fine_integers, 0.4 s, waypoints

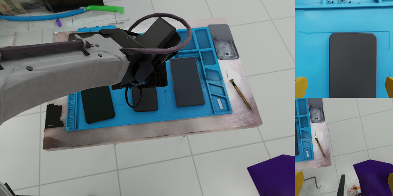R 279 -353 315, 47 2 -88, 0 -100 -2, 94. L 344 67 54, 41 4 -91, 12 -99 1, 86. Camera 66 31 556, 40 2 -92, 3 -100 -1
27925,-35310,31525,-30274,43,-7603,9400,34398,6678,5437,-30486,-1826,-6570,8555

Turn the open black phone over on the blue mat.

27926,-35310,31527,-30274,43,-7605,9400,34422,6781,4935,-30263,-1945,-6767,8540
